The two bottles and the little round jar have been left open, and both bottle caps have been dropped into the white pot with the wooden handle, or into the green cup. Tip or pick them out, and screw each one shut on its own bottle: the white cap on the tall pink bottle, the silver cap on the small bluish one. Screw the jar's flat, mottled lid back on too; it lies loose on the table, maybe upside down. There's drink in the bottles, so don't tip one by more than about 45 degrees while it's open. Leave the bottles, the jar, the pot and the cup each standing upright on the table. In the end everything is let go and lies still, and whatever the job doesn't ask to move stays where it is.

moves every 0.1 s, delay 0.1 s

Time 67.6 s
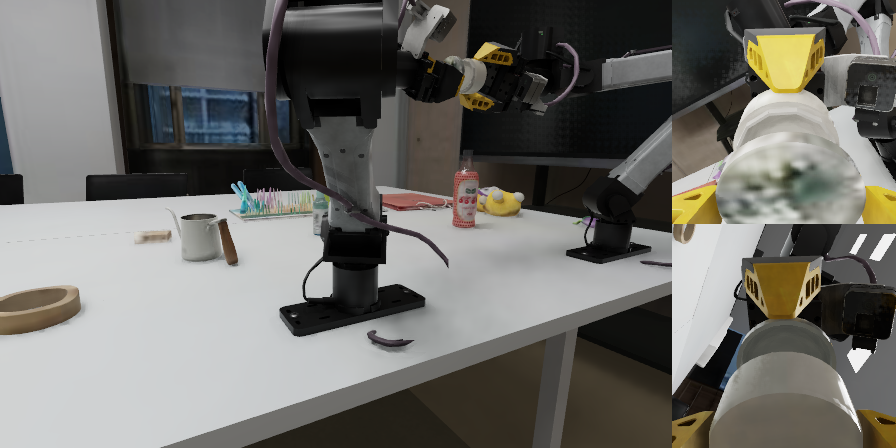C511 R560466425410502456518411459059 L551466420590500543538546420059

L508498507
L509498507
L509497508
L507496506
L504495505
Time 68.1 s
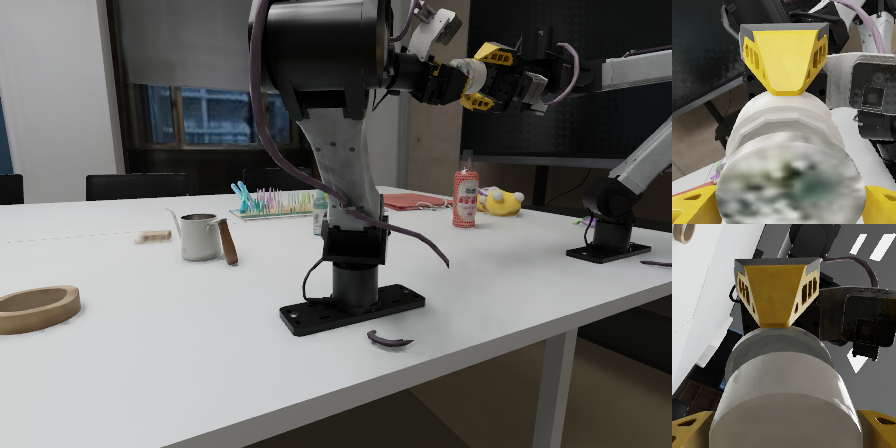C511 R560466425410502456518411459059 L554467422590500543538546420059

L503494503
L503494502
L503494501
L503494501
L503494501
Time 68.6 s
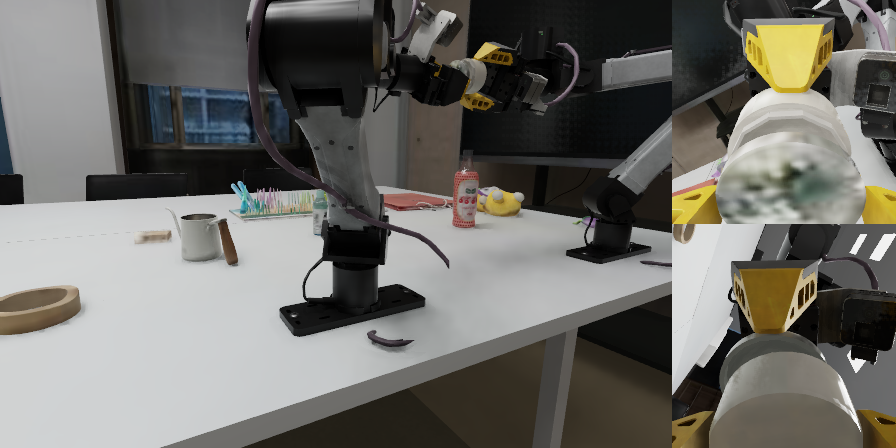C511 R560466425410502456518411459059 L554467422590500544539546420059

L503494501
L503494501
L502495501
L501495501
L500496501
L500496500
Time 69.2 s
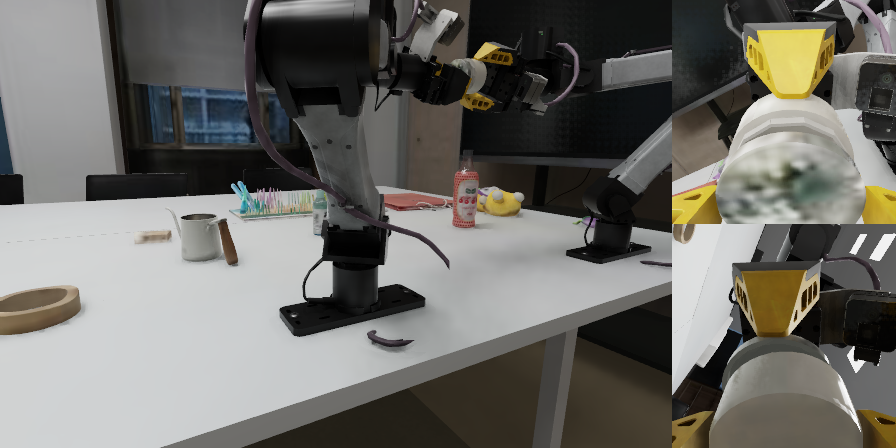C511 R560466425410502456518411459059 L555466423590500544539546421059

L501497500
L501497500
L500497500
L500497500
L500497500
L500497500
L500497500
L500497500
L500497500
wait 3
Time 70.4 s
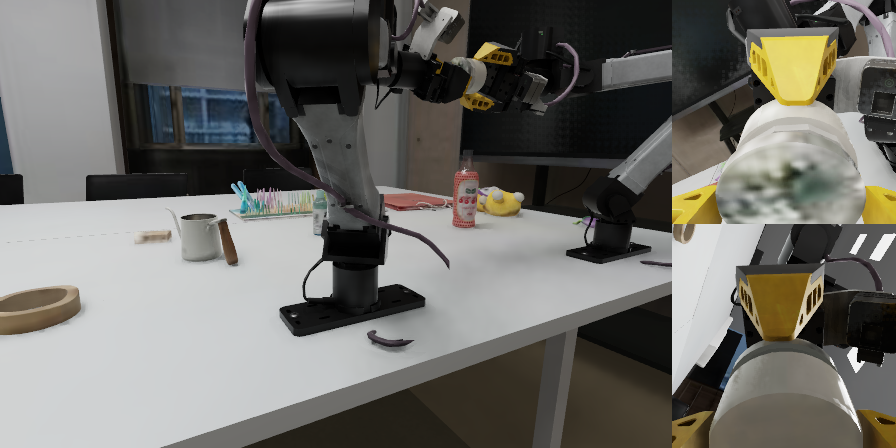C511 R560466425410502456518411459059 L555466423590499544539547421059

hold
R498500499
R495500497
R493500497
R491499496
R491497497
R490498495
R493497495
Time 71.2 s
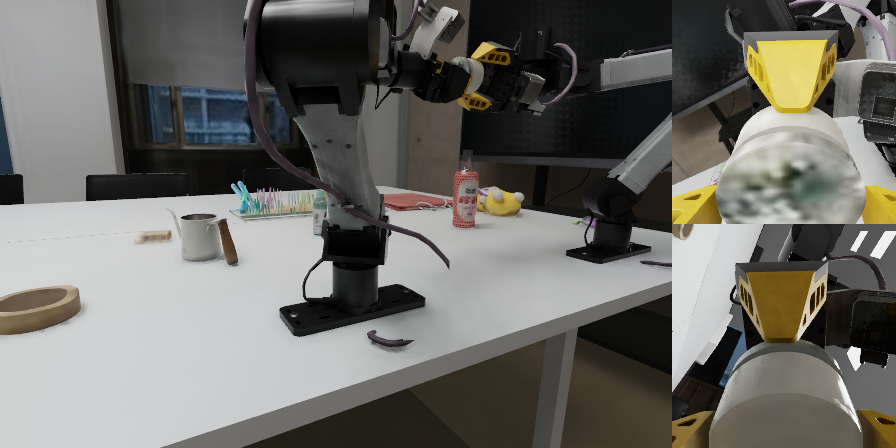C511 R559466424410501457519411458059 L555466422590499544539547421059

R495498496
R496497496
R496497496
R496497496
R496497496
R496497496
R496497496
R496497496
R496497496
R496498496
R496499497 L500502502
R496499497 L500502502
R496499497 L500502502
R496499497 L500502502
R496499497 L500502502
R496499497 L500502502
R496499497 L500502502
R496499497 L500502502
R496499497 L500502502
R496499496484499492490 L500502502
R496498496469499485490 L500502502
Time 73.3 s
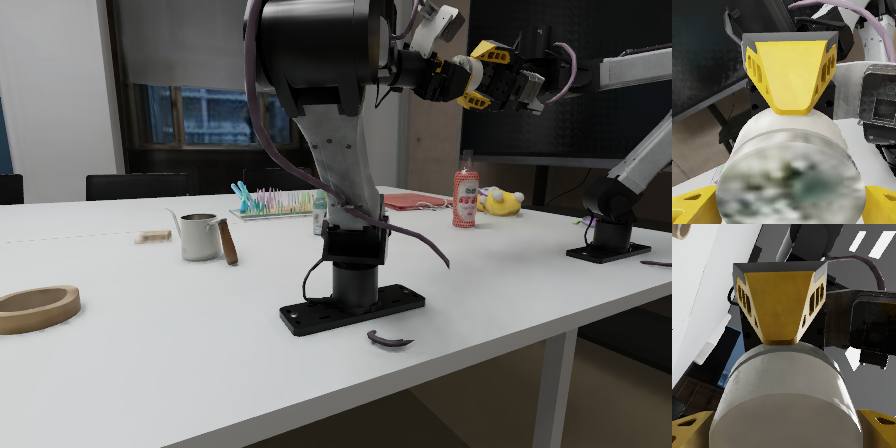C511 R558466424410501457519411459059 L555465422590499543539547421059

R496498496455499478490 L500502502
R496498497448499474490 L500502502
R496498497445499473490 L500502502
R496498497443499472490 L500503502
R496498497442499471490 L500503502
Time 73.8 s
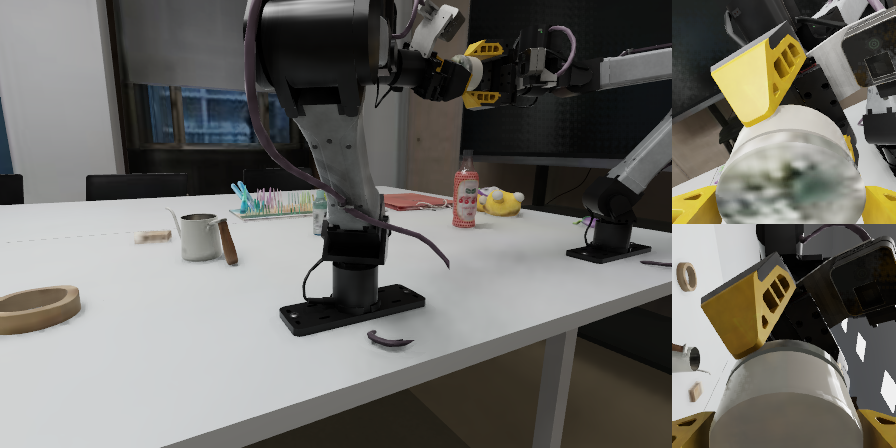C511 R558465424410501457492401515059 L555465422590499543539547421059

R497498497442499471490 L500503502
R497498498441499471490 L500503502
R497499498442499471490 L500503502
R497501499442499471490 L500503501
R498500499442499471490 L500503502
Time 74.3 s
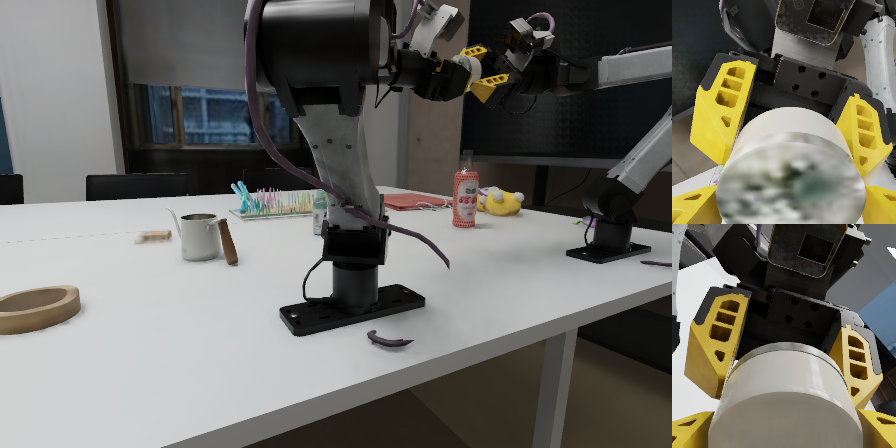C511 R557465424410501456467434567059 L555465422590499543539546420059

R498500499457499478490 L500503501
R498500499472499486490 L500503501
R498500499485499492490 L501503501
R499501499491499495490 L501503501
R499500499495499497490 L501503501
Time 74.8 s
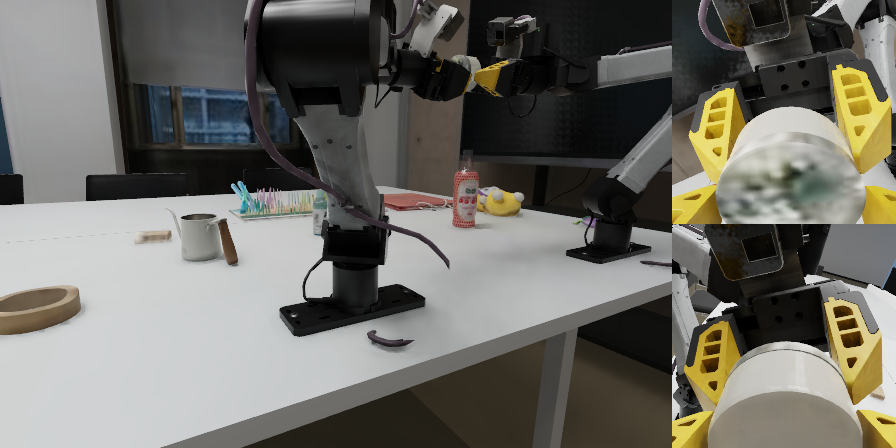C511 R557465424410501456458473587059 L555465422590499544539546421059

R498501499496499497490 L501503501
R498501499497499497490 L500503501
R498501499497499498490 L500503501
R498500499497499498490 L500503501
R498501499497499498490 L500503501
R499500499497499498490 L500503501
R499500499497499498490 L501503501
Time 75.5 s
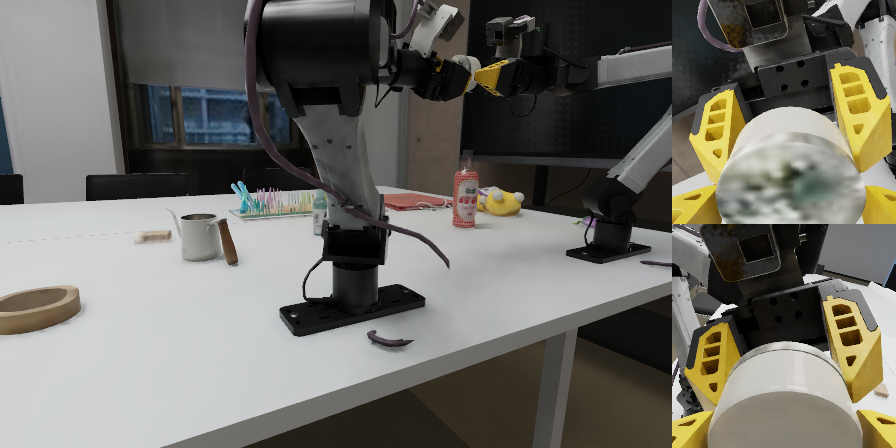C511 R557465424410501456458475587059 L555465422590499544539547421059

R498500499497499498490 L501503501
R498501499481499490490 L500503501
R498500500465499482490 L500503501
R498500500452499476490 L500503501
R498500500446499473490 L500503501
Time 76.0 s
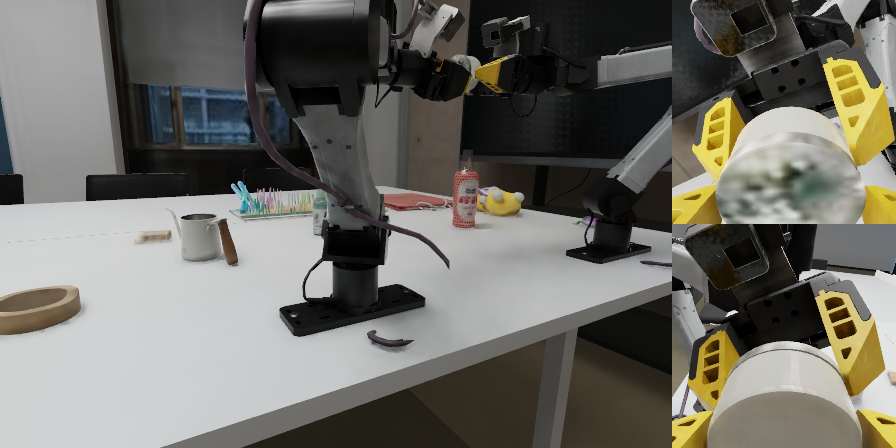C511 R557464424410501457457500590059 L555465422590499544540547421059

R499500499459499479490 L500503501
R499500499473499487490 L500503500
R498500498485499492490 L501503500
R498501498491499495490 L501503500
R498501498494499496490 L500503500
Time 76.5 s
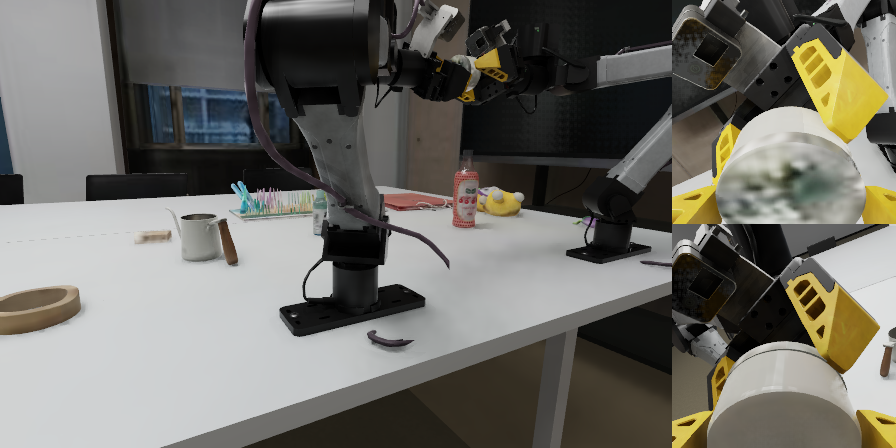C511 R557464424410500457459534585059 L555465423590499544540547421059

R498501498495499497490 L500503500
R498501498495499497490 L500503500
R498501498496499497490 L500503500
R498501498496499498490 L500503500
R498501498496499498490 L500503500
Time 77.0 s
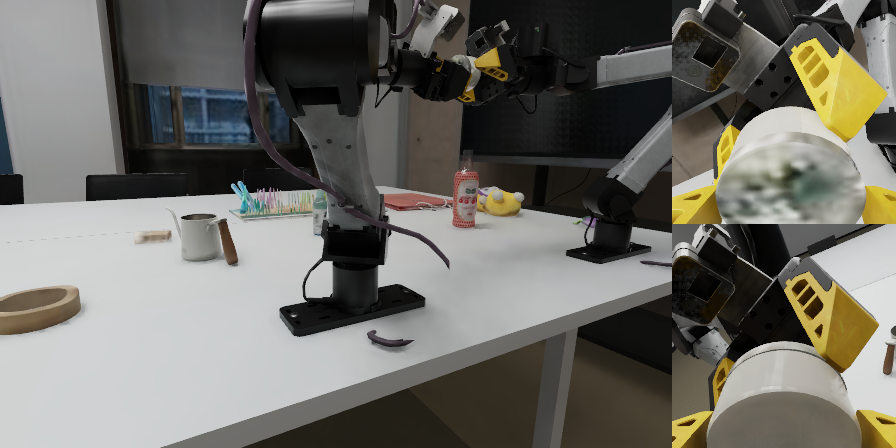C511 R557464424410500457460536584059 L555465423590499544540547421059

R498501498497499498490 L500503500
R498501498497499498490 L500503500
R498501498497499498490 L500503500
R498501499481499490490 L500503500
R498501499465499482490 L500503500
R498501499452499476490 L500503500
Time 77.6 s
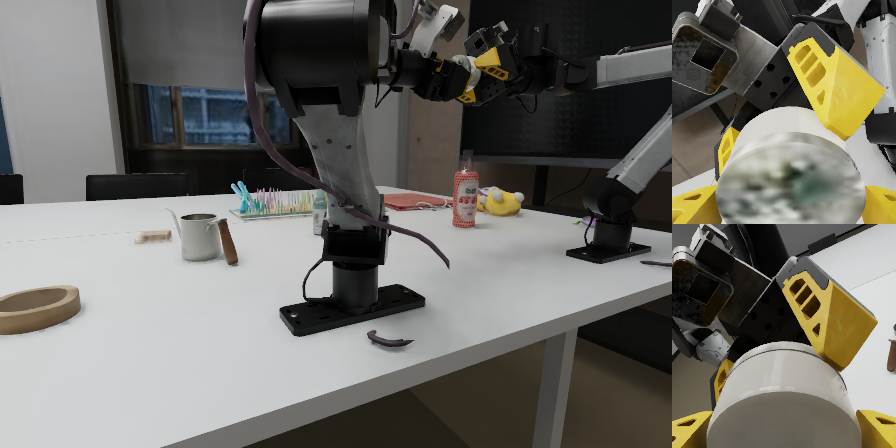C511 R557464424410501456461543581059 L555465422590499544539547421059

R498501499444499472490 L500502501
R498502499457499478490 L500502501
R498502499471499485490 L501502501
R500500500500500500490 L501502501
R500500500500500500490 L501502501
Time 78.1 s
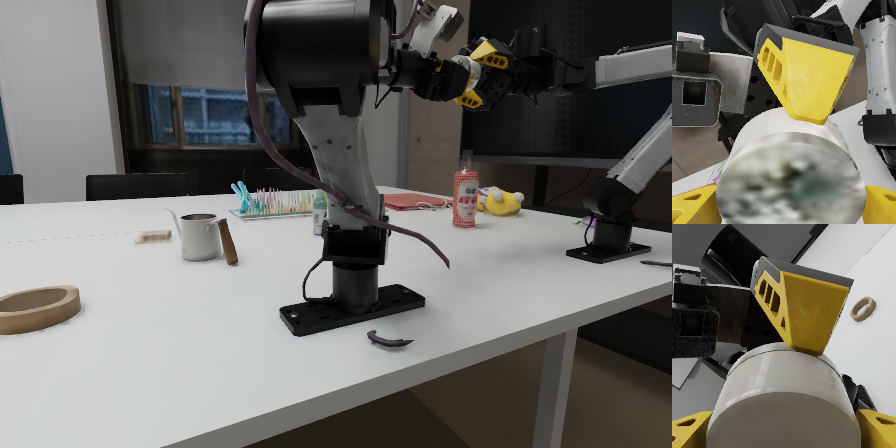C511 R557465424410501456472576558059 L555465422590499544540545420059

L501502501
L501502501
L501502501
R500500500484500492490 L501502501
R500501500467500484490 L501502501
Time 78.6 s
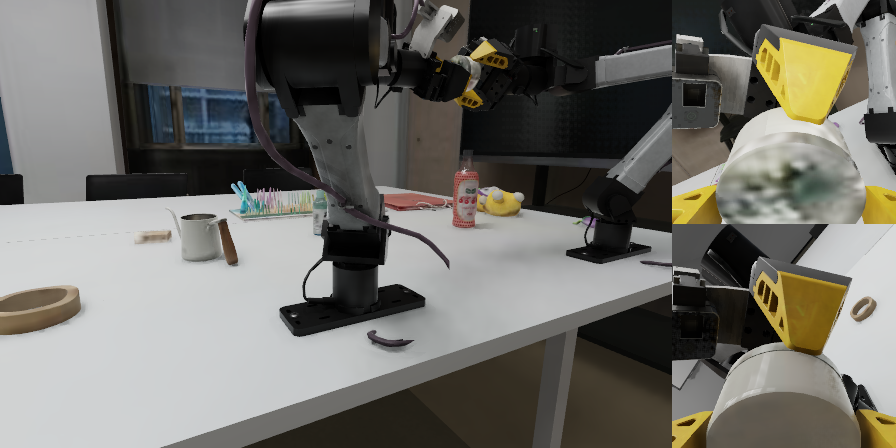C511 R557465424410501456472576559059 L555465422590499544540547421059

R500501500453499477490 L501502501
R499501500441499472490 L500502501
R499501500448499475490 L500502501508500504490
R499502500458500479490 L500502501512500507490
R500503500468499483490 L500502501514500508490
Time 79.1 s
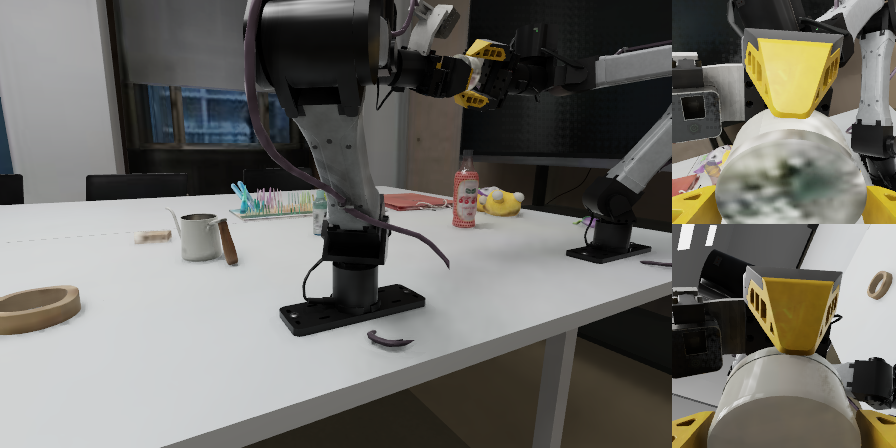C511 R557464425410500457485594532059 L555465422590499544542533415059

R500503499474499487490 L500502501515500508490
R501503498478498489490 L500502501514500508490
R501503498481498490490 L500502501513500507490
R501503497482498491490 L500501501513500507490
R501503497483498491490 L500502501513500507490
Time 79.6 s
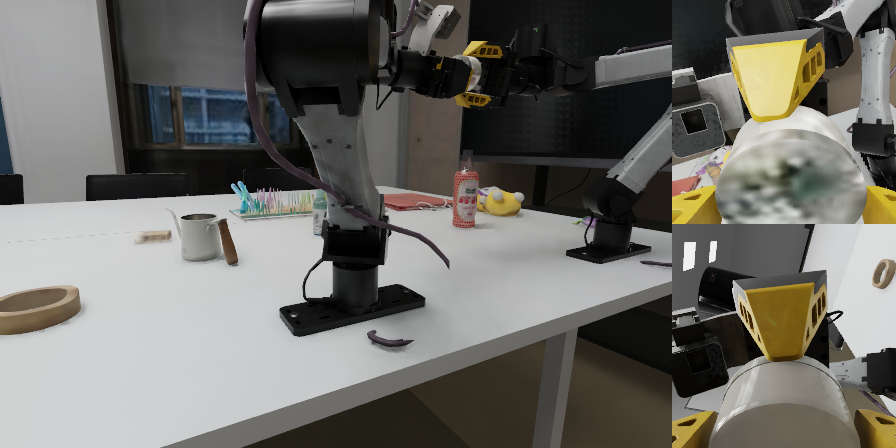C511 R556464425409500458489597523058 L555465422590499544542535416059

R501503497484498491490 L500501501513500507490
R501503497484498492490 L500502501512500507490
R501503497484498492490 L500502501512500507490
R501503497484497492490 L500501501513500507490
R501503497484498492490 L500501501513500507490
R501503497480497490490 L500501501512500507490
R501503497476497488490 L500501501512500507490
R501503497476497488490 L500501501513500507490
R501503497477497489490 L500501501513500507490
R501503497494498496490 L500501501514500507490
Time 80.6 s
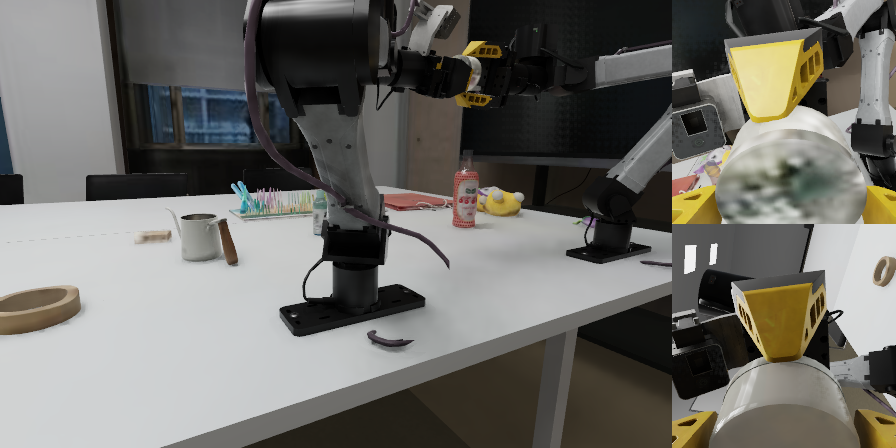C511 R556464426409500459490597521058 L555465422590499544542533416059

R501503497510498504490 L500501501514500507490
R504502498509498504490 L500502501513500507490
R507502499505498502490 L500501501510500506490
R509503501 L500501501506500504490
R509503500499497499490 L500501500504500503490
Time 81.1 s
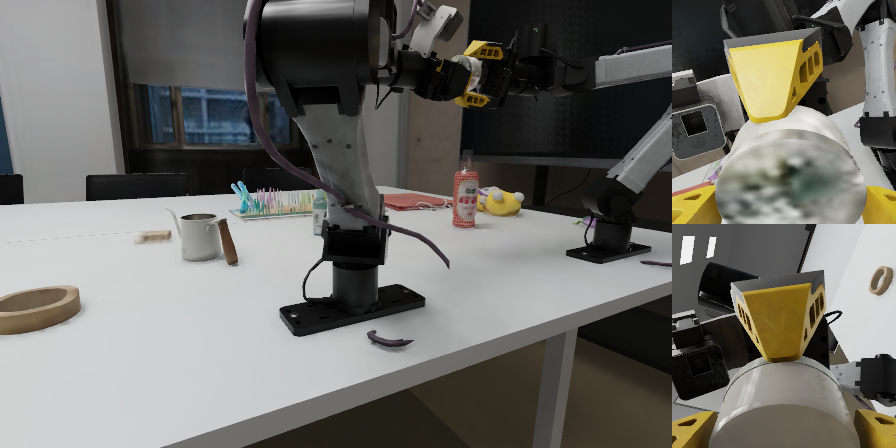C511 R557464426409500459486594530058 L555465423590499544540543419059

R509502498498497498490 L499500500503500502490
R508502498497497498490 L499500500503500502490
R508502498497497498490
R508502497497497498490
R508502497497497498490
R508501497497497498490
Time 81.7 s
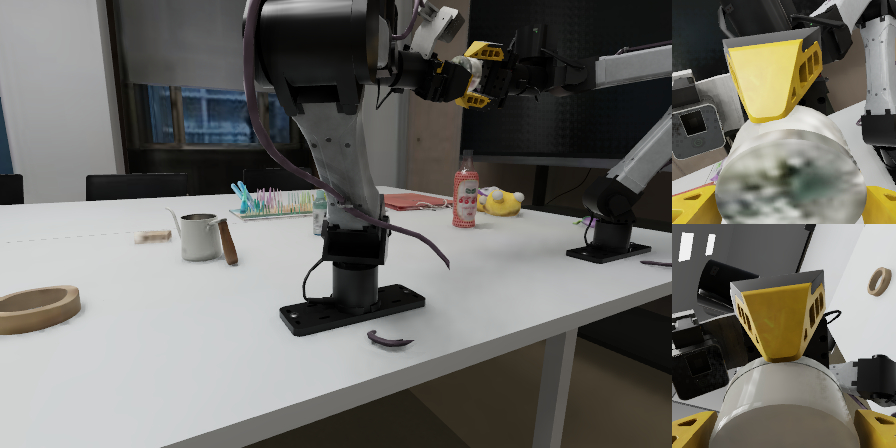C511 R557464426409500458486594531058 L555465423590499544540545420059

R508502497496497498490
R508502497496497498490
R508502497495497497490
R508502497495497497490 L500499498
R508501497495497497490 L500499498
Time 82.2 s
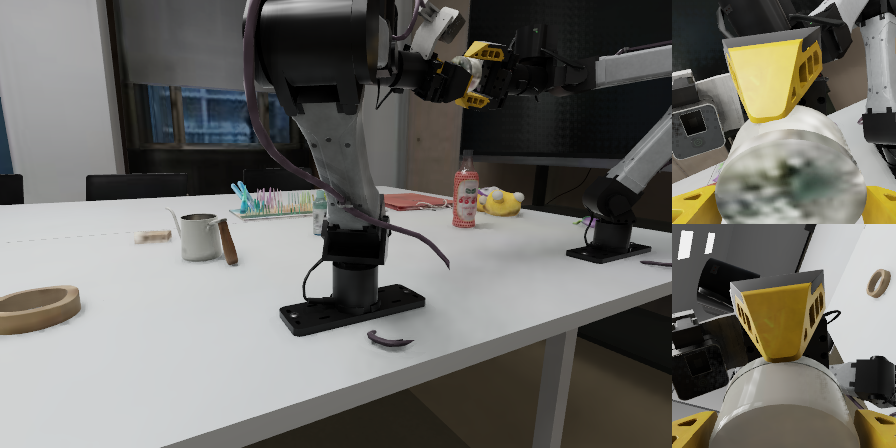C511 R557465426409500458485593533058 L555466423590499544539546420059

R508501497495497497490
R508501497494497497490
R508501497494497497490
R508501497494497497490
R508501497494497497521
R508501497494497497521
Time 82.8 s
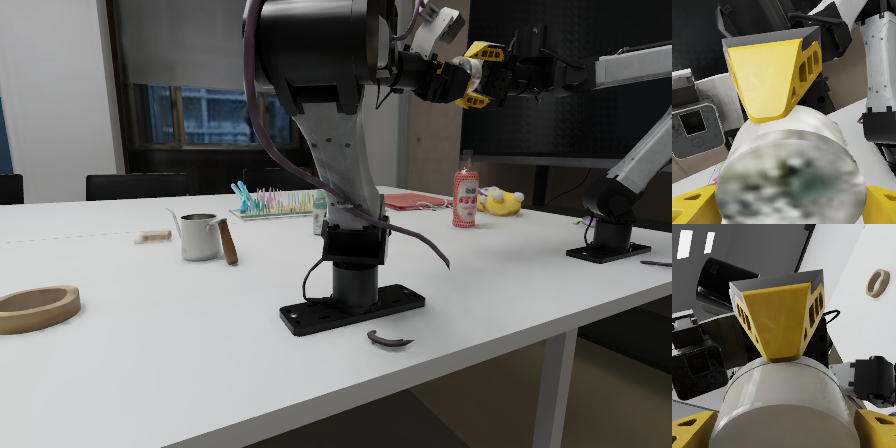C511 R557465426409501458486594532061 L555466423590500544539547421059

R507500498496498498513 L500497499
R503504501 L499495499498500497490
R500504502 L499496499497500497490
R500504502 L499496499497500497490
R505504504 L497496499497500497490
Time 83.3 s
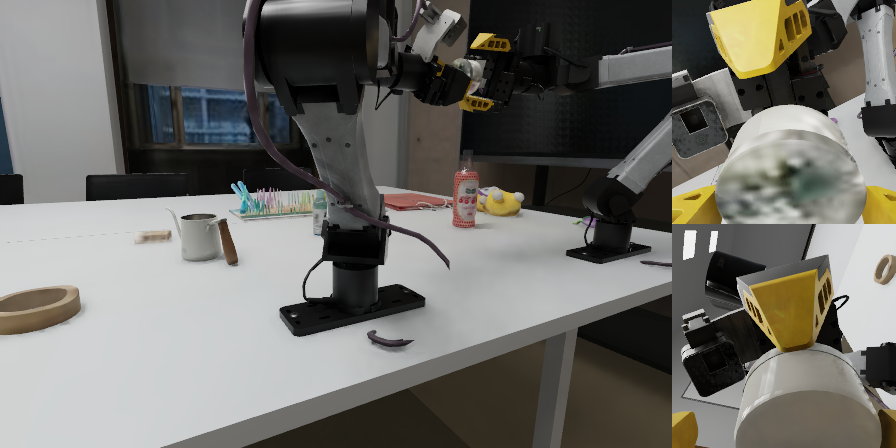C511 R559464425410500456487596526078 L555467422590501543537550421059

R509504507 L495495498497499497490
R519505512 L489501499496497499490
R527506515 L484506500495494500490
R520516518506501497500 L479516505495490504490
R509527518509500493500 L477524506495487508490
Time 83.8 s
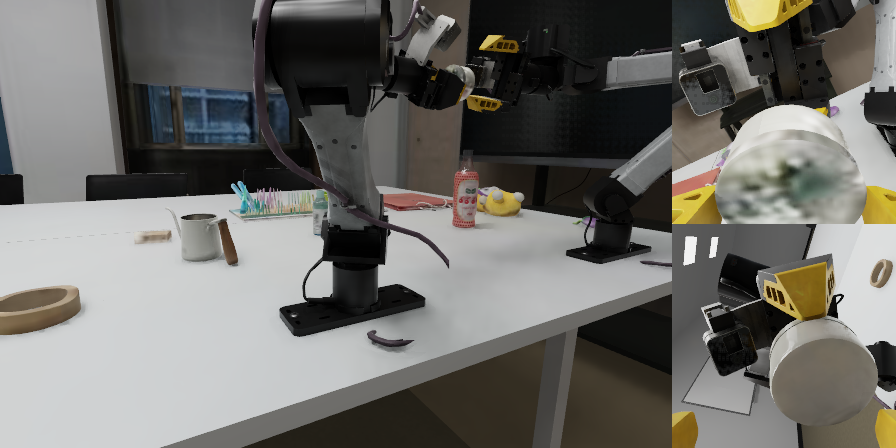C511 R566463429409500458488596526078 L552469424588505547540547421059

R500527513509500494500 L483520507496489506490
R495528514513500495500 L483520508498488507490
R491534518515500493500 L480524508496487509490
R490535520516500493500 L479526507495487509490
R491534521518499493500 L478525509496487510490
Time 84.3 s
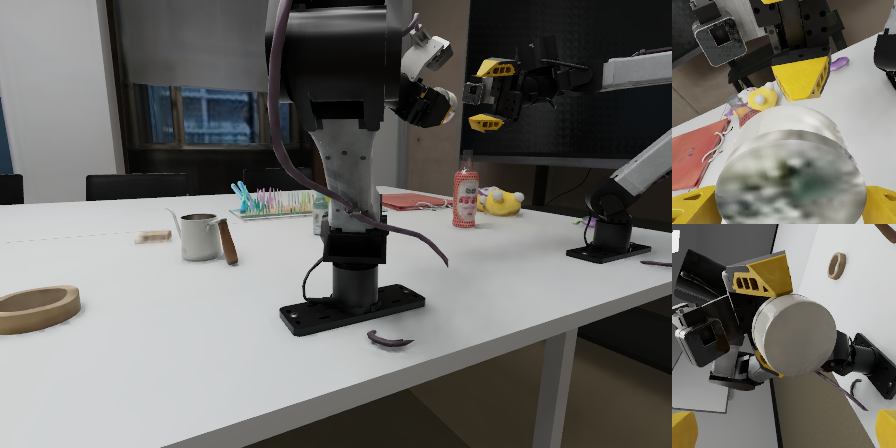C511 R566476435410516459502595532078 L545480425579520558543548424059

R493532521519498494500 L477526510495487511490
R495524520520497497500 L478525511495488511490
R497526520520494496500 L477525514495489512490
R500529521519493494500 L476527517493489512490
R501527520519492495500 L478524518494490511490
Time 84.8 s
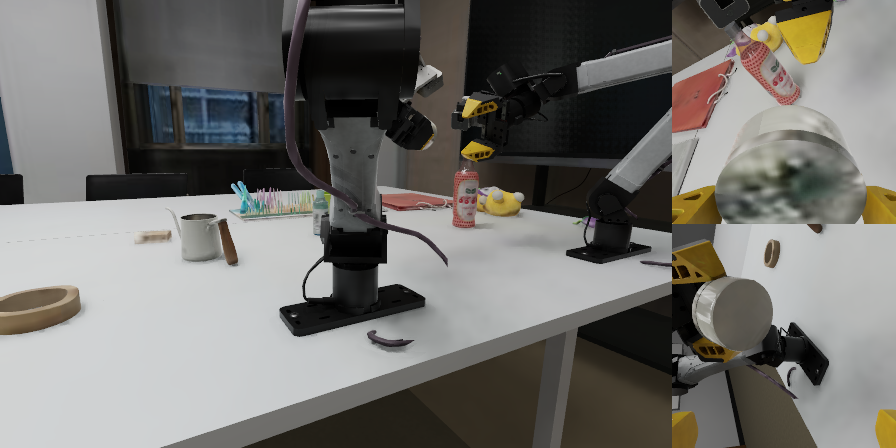C511 R566493442416537460519588543078 L537492428566538565544550426059

R504527518518489496500 L476522516494491512490
R507529517517487496500 L474522514493491514490
R506525516515487498500 L477516513495492512490
R504517512514488501500 L476514513496493513490
R503509509512489502500 L472516511494494514490
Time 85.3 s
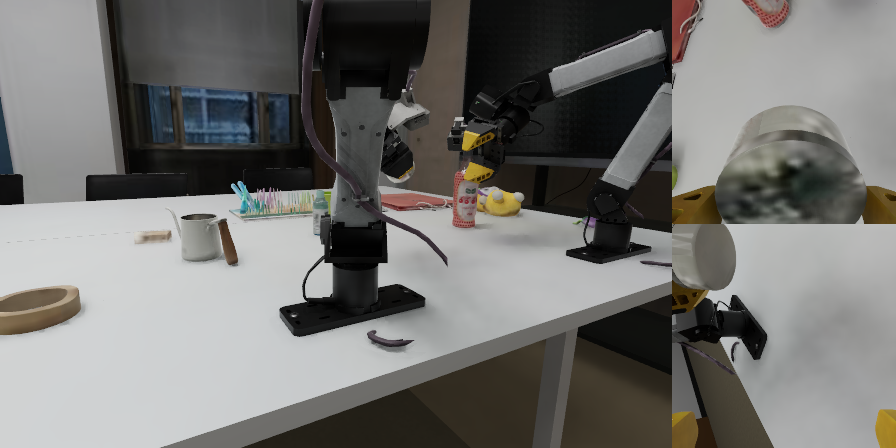C511 R570507448427554457527580554078 L529507432551559562540548422059

R502504507509491503500 L477510509496495511490
R499501507507494504500 L476511507495496513490
R497498505506495504500 L473515504492496514490
R497497503504496503500 L478509506495496511490
R497497503504497503500 L475511504494497512490
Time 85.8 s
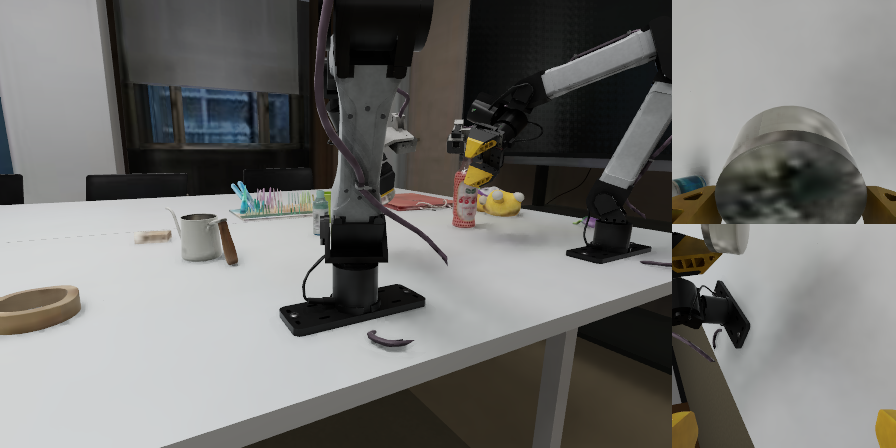C511 R571510449430557456523576561078 L519519432535578552531543415059

R497497503503498502500 L473514500492498513490
R498497503503498502500 L478509502494497510490
R498497503503498502500 L477510500493499511490
R497497503503498502500 L474511497490499512490
R497497503503498502500 L470516492486501514490
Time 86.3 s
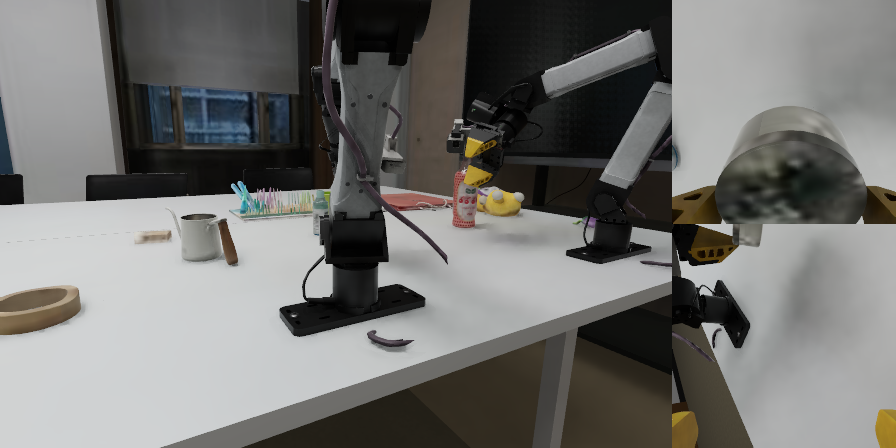C511 R571510449430557456523576561078 L512527429523589539523534409059

R498497503503498502500 L469517490486502515490
R497497503503498502500 L469514489486504514490
R497497503503498502500 L469513487485505513490
R498497503503498502500 L470511487485506512490
R497497503503498502500 L473509487486506511490
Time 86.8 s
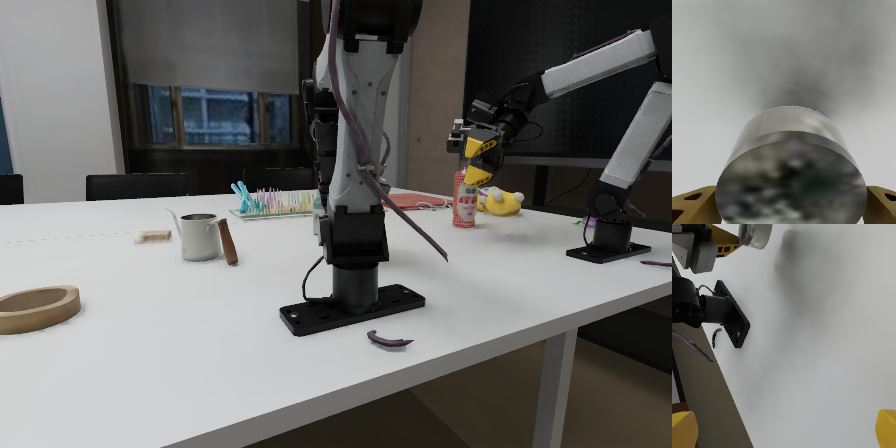C511 R571510449430557456523576561078 L501536421509599512509511401059

R497497503503498502500 L480504493491503508490
R498497503503498502500 L485505498496501506490
R497497503503498502500 L489507501498499504490
R497497503503498502500 L492505501499497503490
R498497503503498502500 L494508502500496502490
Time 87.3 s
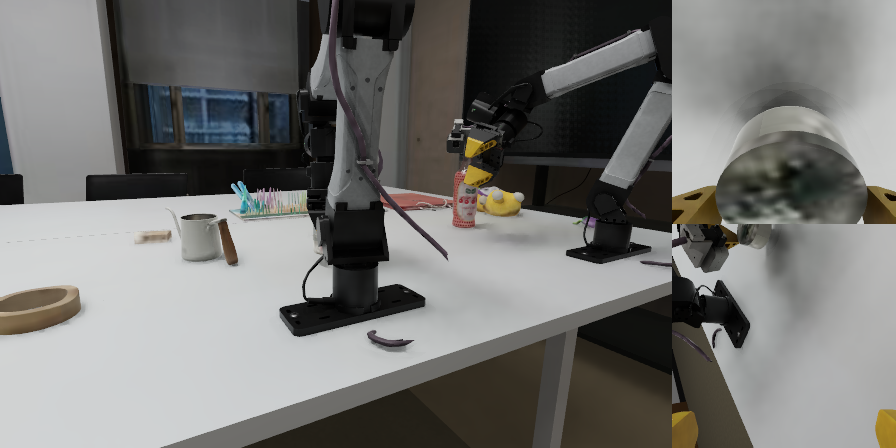C511 R571510449430557456523576561078 L496540417502600499499499400059

R497497503503498502500 L496510502501495501490
R497497503503498502500 L497512500500494500490
R498497503503498502500 L498513497498494500490
R498497503503498502500 L498512498499494500490
R497497503503498502500 L498512498499493500490
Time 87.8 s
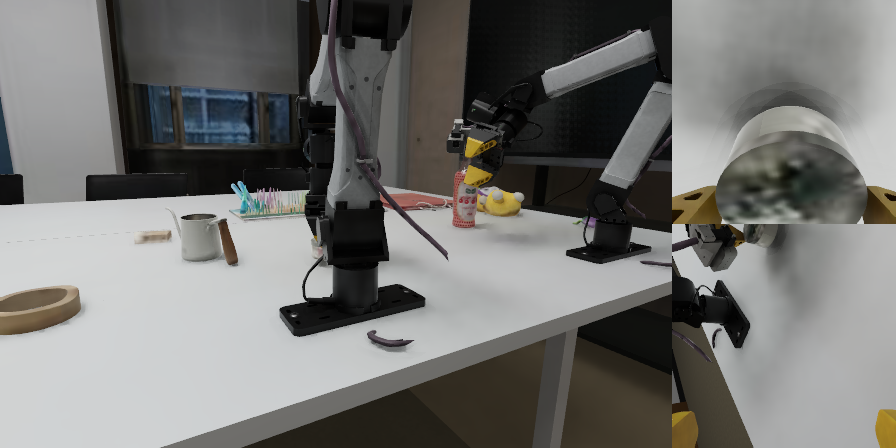C511 R571510449430557456523576561078 L495543418500600499498499400059

R497497503503498502500 L499510497500493500490
R498497503503498502500 L499509497500493500490
R497497503503498502500 L499506498500493500490
R497497503503498502500 L498504499500493500490
R498497503503498502500 L498504499500493500490
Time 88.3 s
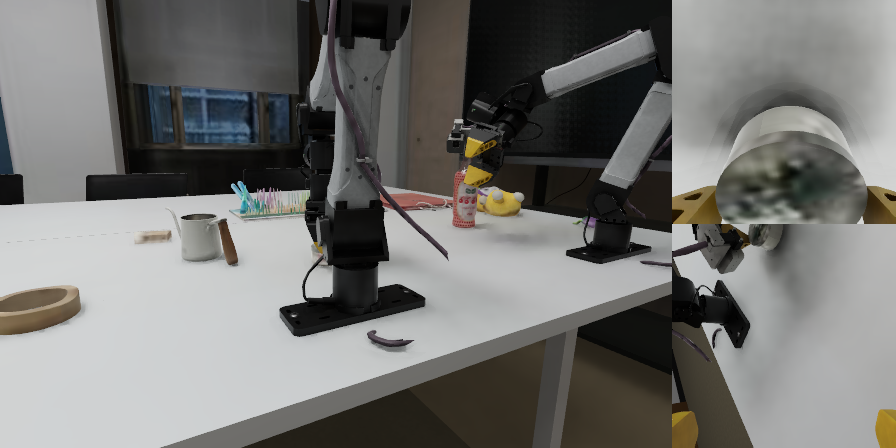C511 R571510449430557456523576561078 L495546418500600499498499400059

R497497503503498502500 L498504499500493500490
R497497503503498502500 L498504499500493500490
R498497503503498502500 L499504499500493500490
R498497503503498502500 L499504498500493500490
R497497503503498502500 L499503498499494500490
R497497503503498502500 L499502498499494500490
R498497503503498502500 L499502499499494500490
R497497503503498502500 L499502499500494500490
R497497503503498502500 L499502499500494500490
R497497503503498502500 L499502499499494500490
R498497503503498502500 L499502498499494500490
R498497503503498502500 L499502499500494500490
R498499503502498502500 L499502499500494500490
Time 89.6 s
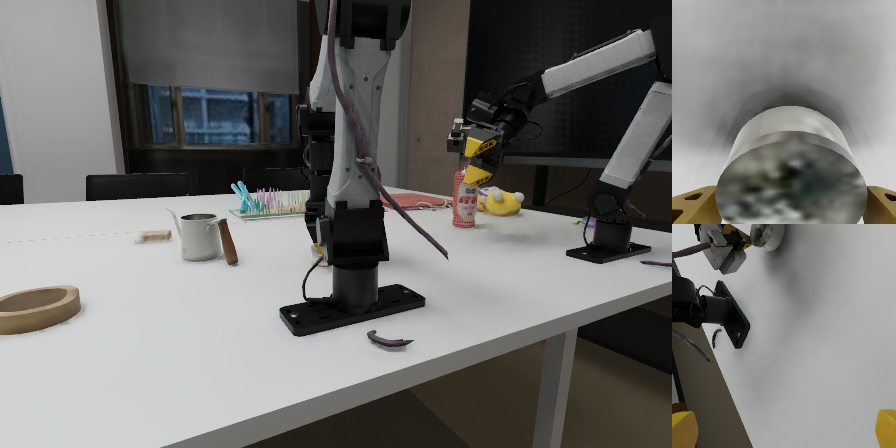C511 R571509449430556456523576561078 L495546418500600499498499400059

R498499503502498502500 L499502499500494500490
R498499502 L499502499499494500490
R498499502 L499502499499494500490
R498499502 L499502499500495500490
R499499502 L499502499500496500490
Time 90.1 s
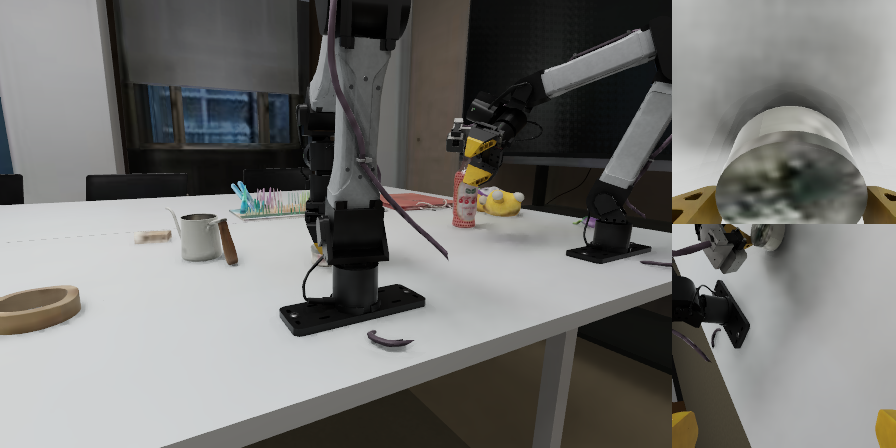C511 R571509449430556456522575562078 L495546418500600499499499400059

R498499502 L499502498499496500490
R498499502 L499502498499496500490
R498499502 L499502499499496500490
R498499502 L499502499499496500490
R498499502 L499502499499496500517
R499498502 L499502499500496500517
R499498502 L499502499500496500511
R499498502 L500501499500497500500
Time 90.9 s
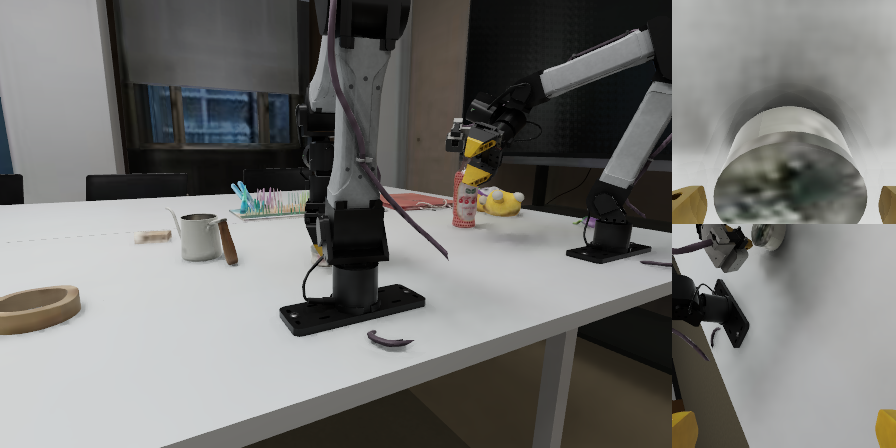C511 R571509449430556456521575563078 L494546418500600499500499400075

hold
hold
L500495499
L500489499
L499475501
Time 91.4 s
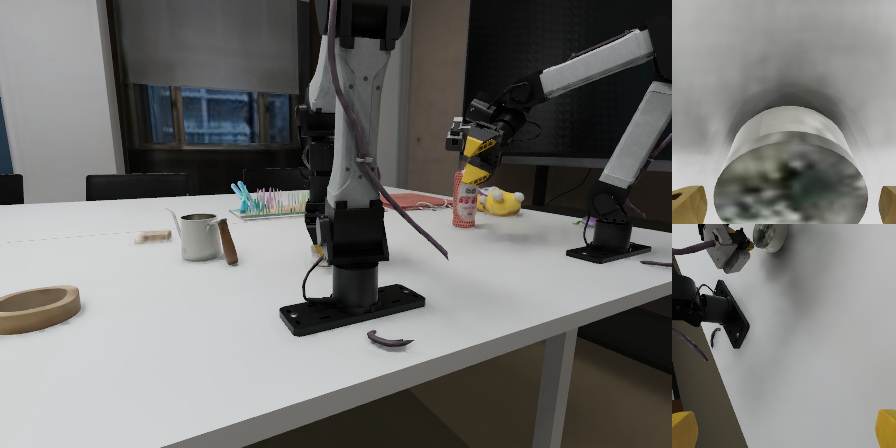C511 R570509450430556456520575563078 L495546417501600497502497400075

L498461505503497500500
L495459513507492497500
L494465515508487493500
L495473514508482488500
L497476515508480485500
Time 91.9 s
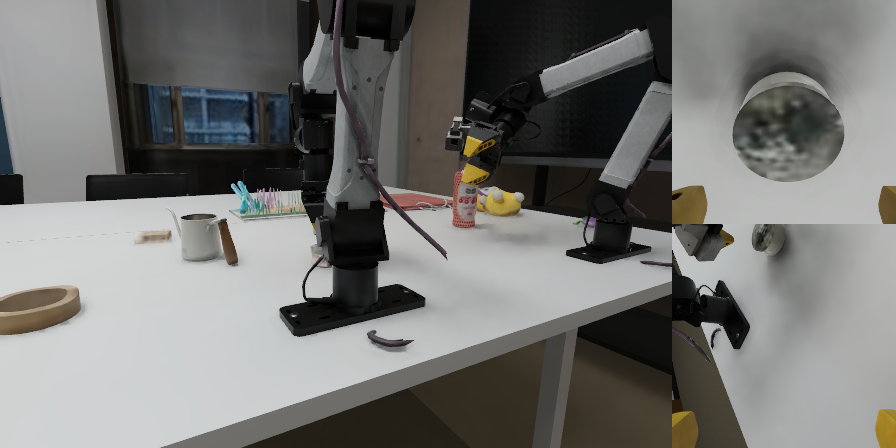C511 R570509450430556456520575563078 L492535417506600498513497401075

L497477515509479483500
L497477516509479482500
L497476516509479482500
L496474517510479482500
L494472517511479482500
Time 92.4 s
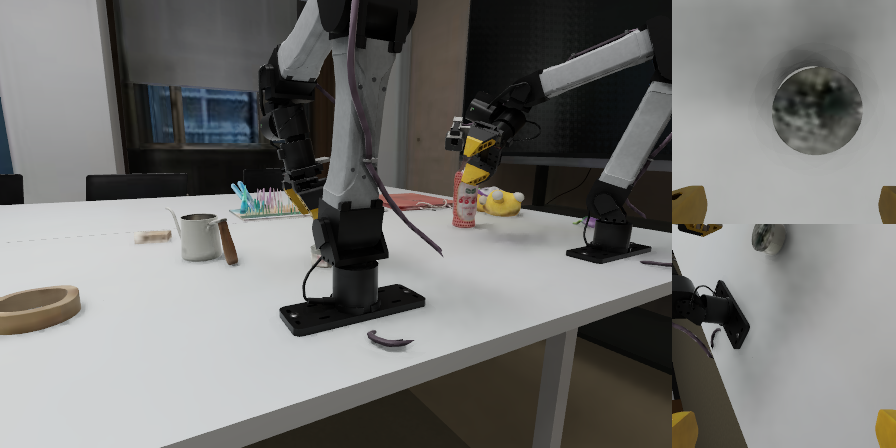C511 R570509450430556456520575563078 L488528420523597510541500409075

L493471517511479483500
L491470517511479483500
L490470516512479483500
L488475515513479483500
L487480514513479483500
